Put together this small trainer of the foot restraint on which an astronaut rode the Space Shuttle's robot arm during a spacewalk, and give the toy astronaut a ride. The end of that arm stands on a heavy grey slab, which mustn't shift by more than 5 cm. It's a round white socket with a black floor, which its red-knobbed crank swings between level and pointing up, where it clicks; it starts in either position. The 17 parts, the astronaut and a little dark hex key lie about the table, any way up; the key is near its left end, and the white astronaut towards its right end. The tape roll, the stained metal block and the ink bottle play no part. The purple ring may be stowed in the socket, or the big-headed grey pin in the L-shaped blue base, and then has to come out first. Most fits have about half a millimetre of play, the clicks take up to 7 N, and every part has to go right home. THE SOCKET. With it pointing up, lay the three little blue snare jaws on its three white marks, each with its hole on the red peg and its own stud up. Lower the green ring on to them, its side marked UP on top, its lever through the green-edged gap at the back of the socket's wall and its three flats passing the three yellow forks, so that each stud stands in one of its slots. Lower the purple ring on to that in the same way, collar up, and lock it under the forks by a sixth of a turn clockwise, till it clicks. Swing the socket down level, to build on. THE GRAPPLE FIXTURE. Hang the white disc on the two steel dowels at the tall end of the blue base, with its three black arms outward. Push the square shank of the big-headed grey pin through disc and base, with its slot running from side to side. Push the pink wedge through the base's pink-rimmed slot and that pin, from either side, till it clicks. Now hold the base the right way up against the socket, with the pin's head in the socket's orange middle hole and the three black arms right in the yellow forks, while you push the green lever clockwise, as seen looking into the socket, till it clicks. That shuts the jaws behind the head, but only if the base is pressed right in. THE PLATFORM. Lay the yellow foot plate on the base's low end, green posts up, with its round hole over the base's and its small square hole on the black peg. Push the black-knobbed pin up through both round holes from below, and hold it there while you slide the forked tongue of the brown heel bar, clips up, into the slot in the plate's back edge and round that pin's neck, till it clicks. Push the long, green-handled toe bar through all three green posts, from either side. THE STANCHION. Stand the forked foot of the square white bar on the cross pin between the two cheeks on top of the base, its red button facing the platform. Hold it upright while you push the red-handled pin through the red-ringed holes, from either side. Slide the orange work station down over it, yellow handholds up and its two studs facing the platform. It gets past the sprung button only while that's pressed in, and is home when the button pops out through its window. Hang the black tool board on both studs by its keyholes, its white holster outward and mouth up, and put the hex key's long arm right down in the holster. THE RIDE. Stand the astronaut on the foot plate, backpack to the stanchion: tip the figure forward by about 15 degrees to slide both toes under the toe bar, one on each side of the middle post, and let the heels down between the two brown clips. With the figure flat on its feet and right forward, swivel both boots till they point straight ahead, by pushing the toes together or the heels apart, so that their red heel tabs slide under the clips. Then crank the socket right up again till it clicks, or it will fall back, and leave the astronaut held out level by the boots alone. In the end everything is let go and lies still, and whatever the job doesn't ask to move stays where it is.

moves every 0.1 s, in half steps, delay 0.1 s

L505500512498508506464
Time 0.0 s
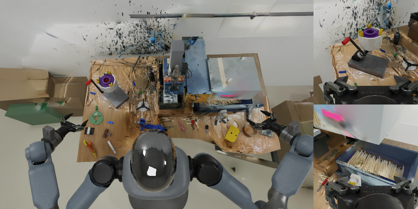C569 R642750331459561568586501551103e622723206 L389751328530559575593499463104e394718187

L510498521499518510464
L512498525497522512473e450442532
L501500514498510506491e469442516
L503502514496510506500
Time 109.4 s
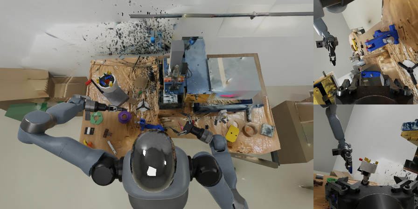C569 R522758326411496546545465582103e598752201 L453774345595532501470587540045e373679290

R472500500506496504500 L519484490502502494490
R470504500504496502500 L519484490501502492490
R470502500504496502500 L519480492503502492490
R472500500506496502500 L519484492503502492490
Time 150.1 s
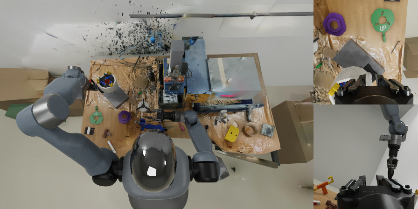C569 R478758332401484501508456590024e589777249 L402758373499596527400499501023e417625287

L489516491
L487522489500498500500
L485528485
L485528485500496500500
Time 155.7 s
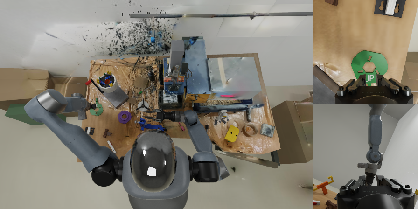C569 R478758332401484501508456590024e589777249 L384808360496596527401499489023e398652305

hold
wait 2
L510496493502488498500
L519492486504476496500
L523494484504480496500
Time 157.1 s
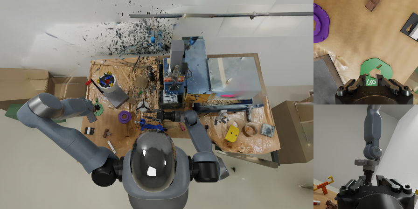C569 R478758332401484501508456590024e589777249 L392804354489596527413504450023e395648299

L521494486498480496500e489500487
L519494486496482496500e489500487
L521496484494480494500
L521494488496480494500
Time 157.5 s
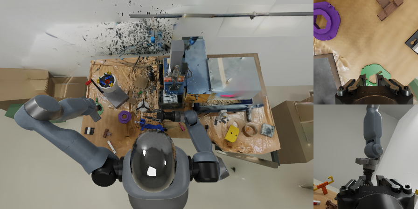C569 R478758332401484501508456590024e589777249 L395802351488597522422505437023e394647297

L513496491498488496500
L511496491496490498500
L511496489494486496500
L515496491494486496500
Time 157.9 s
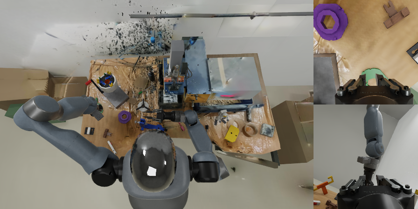C569 R478758332401484501508456590024e589777249 L398802349488598518428504430023e394647296

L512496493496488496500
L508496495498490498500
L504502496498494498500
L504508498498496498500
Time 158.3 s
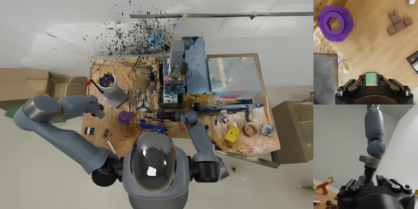C569 R478758332401484501508456590024e589777249 L400801348489598515434504425023e394647296

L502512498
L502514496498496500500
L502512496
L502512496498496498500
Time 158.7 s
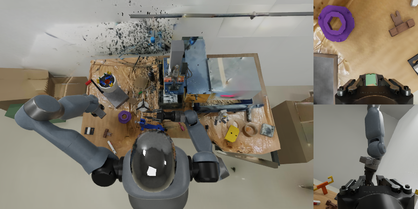C569 R478758332401484501508456590024e589777249 L400803348489598514436504423023e393648297

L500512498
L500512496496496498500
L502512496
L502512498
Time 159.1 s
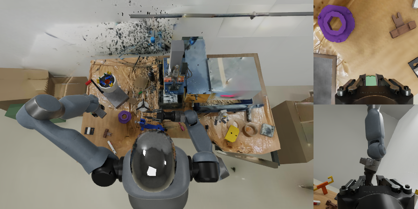C569 R478758332401484501508456590024e589777249 L400804348490599512438503422023e393650299

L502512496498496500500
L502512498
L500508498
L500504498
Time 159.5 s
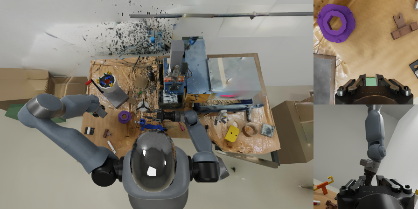C569 R478758332401484501508456590024e589777249 L401806348490599511439502421023e393651300

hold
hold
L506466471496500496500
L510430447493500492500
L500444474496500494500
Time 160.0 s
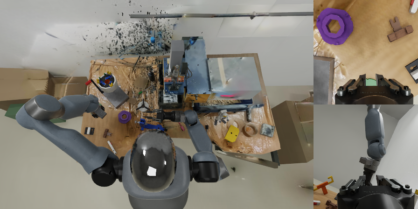C569 R478758332401484501508456590024e589777249 L401802344491599509439502421023e393649297

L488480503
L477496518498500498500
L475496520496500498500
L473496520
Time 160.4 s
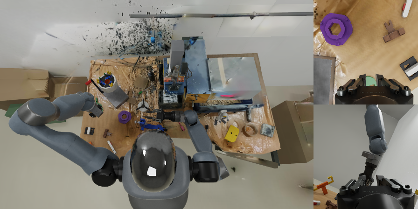C569 R478758332401484501508456590024e589777249 L399797344494600506439501421023e392645292

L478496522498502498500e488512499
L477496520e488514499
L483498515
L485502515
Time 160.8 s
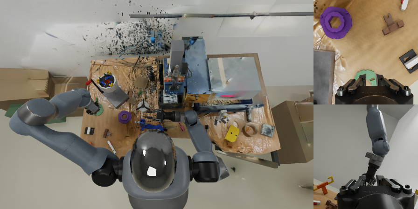C569 R478758332401484501508456590024e589777249 L394796348495600505438501421023e391647293

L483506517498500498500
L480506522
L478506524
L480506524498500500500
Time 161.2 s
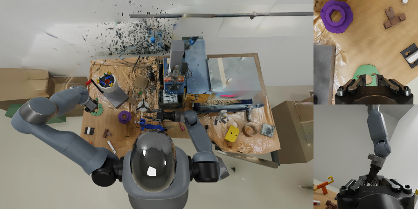C569 R478758332401484501508456590024e589777249 L392797352496600504438501422023e391649295

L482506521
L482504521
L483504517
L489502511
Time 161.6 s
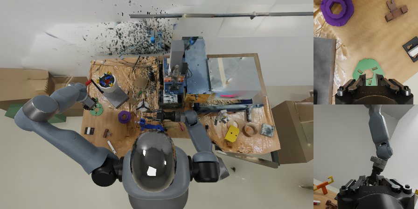C569 R478758332401484501508456590024e589777249 L388798356496600503438500422023e391652298

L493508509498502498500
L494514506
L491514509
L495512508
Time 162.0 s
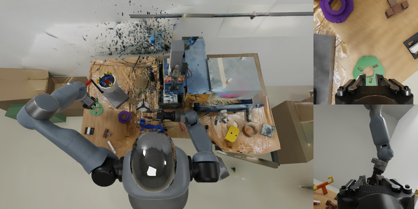C569 R478758332401484501508456590024e589777249 L387800358497600502437500422023e391653299

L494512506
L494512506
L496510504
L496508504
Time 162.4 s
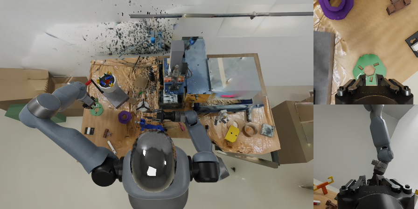C569 R478758332401484501508456590024e589777249 L386802359497600502437500422023e391655301

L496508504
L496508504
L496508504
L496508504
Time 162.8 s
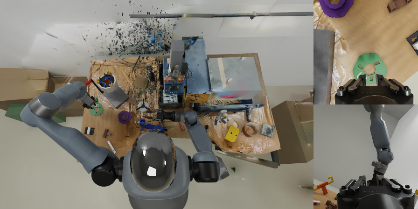C569 R478758332401484501508456590024e589777249 L385803360497600502437500422023e391657302

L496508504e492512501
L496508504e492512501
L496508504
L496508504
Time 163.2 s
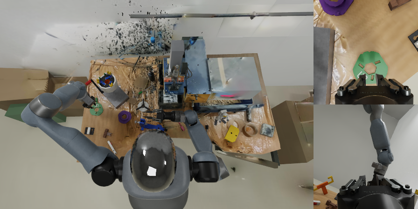C569 R478758332401484501508456590024e589777249 L384805361497600502437500422023e390659303

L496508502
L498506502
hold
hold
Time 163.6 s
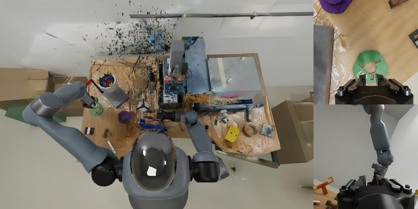C569 R478758332401484501508456590024e589777249 L384806362497600502437500422023e390660303

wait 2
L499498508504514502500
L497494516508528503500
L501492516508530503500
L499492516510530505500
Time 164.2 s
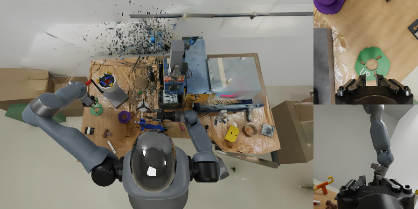C569 R478758332401484501508456590024e589777249 L383805365495600508426502433023e390659303

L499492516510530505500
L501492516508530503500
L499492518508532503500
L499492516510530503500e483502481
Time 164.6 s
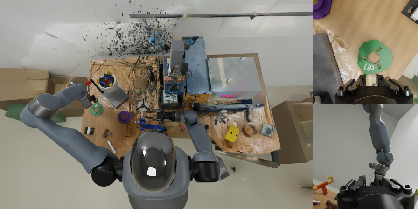C569 R478758332401484501508456590024e589777249 L383804369494599516412503453023e389658301

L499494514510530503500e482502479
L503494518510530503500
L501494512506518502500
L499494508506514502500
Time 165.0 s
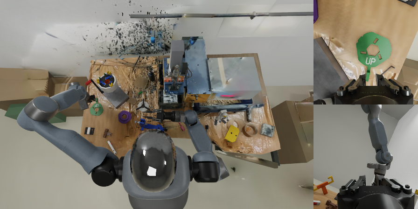C569 R478758332401484501508456590024e589777249 L383803372496597523405503470023e387658299

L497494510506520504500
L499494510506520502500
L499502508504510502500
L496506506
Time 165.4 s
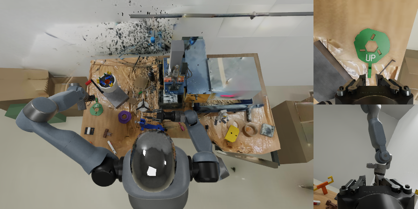C569 R478758332401484501508456590024e589777249 L383802375497596528401502483023e386658298

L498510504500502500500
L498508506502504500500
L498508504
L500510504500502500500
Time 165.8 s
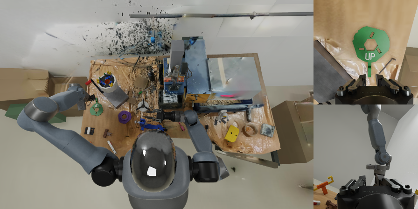C569 R478758332401484501508456590024e589777249 L383804375498596528401502485023e386659299

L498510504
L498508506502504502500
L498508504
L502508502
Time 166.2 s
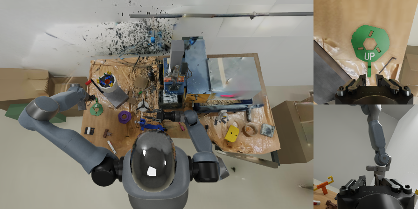C569 R478758332401484501508456590024e589777249 L382806376498596529401501487023e386661300

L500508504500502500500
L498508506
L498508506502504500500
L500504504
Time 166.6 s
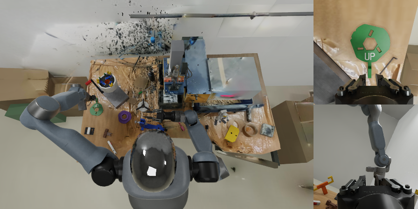C569 R478758332401484501508456590024e589777249 L383807377498596530401502489023e386662301

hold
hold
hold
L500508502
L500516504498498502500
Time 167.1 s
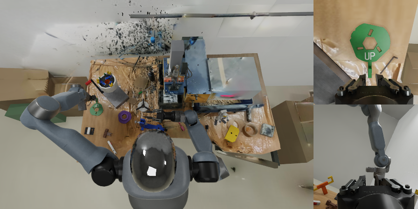C569 R478758332401484501508456590024e589777249 L382808378498595530401502489023e386663301

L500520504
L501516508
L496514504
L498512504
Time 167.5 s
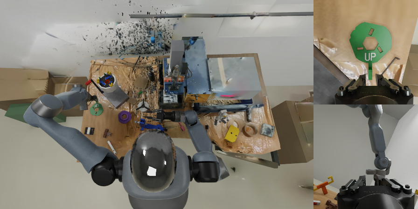C569 R478758332401484501508456590024e589777249 L382811379497596529401501489023e387665304

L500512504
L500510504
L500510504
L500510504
